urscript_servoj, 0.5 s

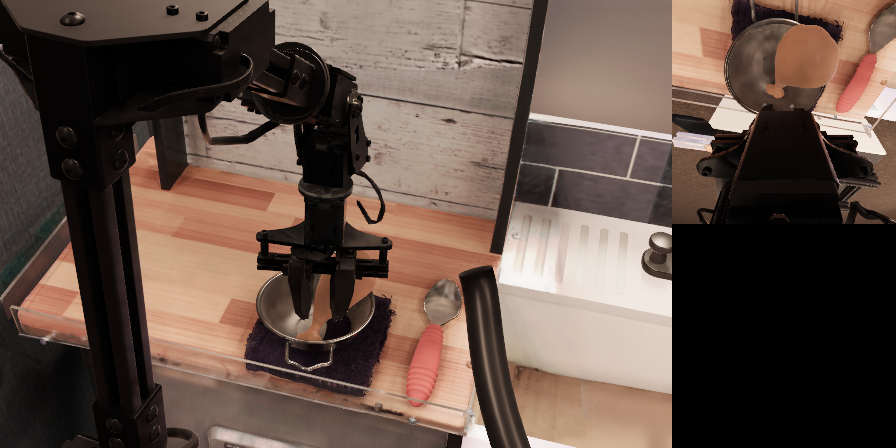R joints -4 6 35 -4 62 -16, 228 -25 72, -22 -3 -97, 23 -97 -2, 16. Camera -211 -176 560, 71 23 -66, 30 -95 0
servoj([-0.0664, 0.1036, 0.6099, -0.0744, 1.0863, -0.2714])
rq_move(174)

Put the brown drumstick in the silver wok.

servoj([-0.1078, -0.0400, 0.7917, 0.0327, 0.7882, -0.1446])
rq_move(114)
